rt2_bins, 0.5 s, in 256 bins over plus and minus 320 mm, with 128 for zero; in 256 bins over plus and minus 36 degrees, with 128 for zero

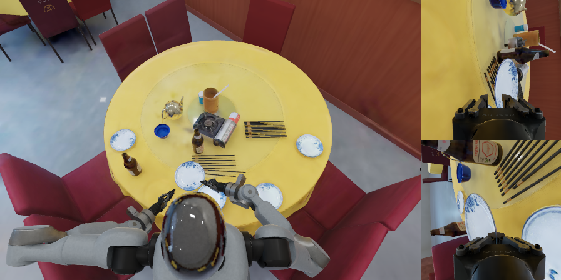R 383 16 130, 43 74 -51, -26 -44 -86, 3. L 321 164 149, 74 -50 -45, 33 -32 89, 26. Camera -95 -38 1352, 52 0 -86, -2 -100 -1

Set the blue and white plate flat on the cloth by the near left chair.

0 128 128 128 128 128 128 255 129 124 126 122 129 131 191
